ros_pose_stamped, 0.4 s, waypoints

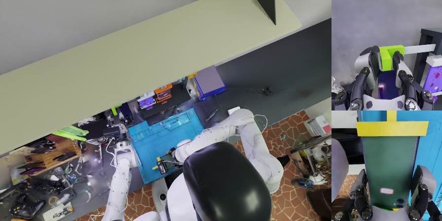R 200 42 60, -1 30 -95, 100 1 -1, 89. L 518 208 324, 95 -19 26, -20 -98 -1, 22. Camera 190 89 1228, 24 -11 -96, -41 -91 0
right_pose: {position: {x: 0.1997, y: 0.0422, z: 0.0597}, orientation: {x: -0.697, y: -0.700, z: -0.105, w: 0.112}}
right_gripper: {position: 0.0885}
left_pose: {position: {x: 0.5178, y: 0.2081, z: 0.3241}, orientation: {x: 0.605, y: -0.062, z: 0.790, w: 0.076}}
left_gripper: {position: 0.0225}

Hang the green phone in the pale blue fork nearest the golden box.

right_pose: {position: {x: 0.2004, y: 0.0435, z: 0.0719}, orientation: {x: -0.694, y: -0.703, z: -0.108, w: 0.111}}
right_gripper: {position: 0.0666}
left_pose: {position: {x: 0.5179, y: 0.2083, z: 0.3241}, orientation: {x: 0.605, y: -0.062, z: 0.790, w: 0.076}}
left_gripper: {position: 0.0207}
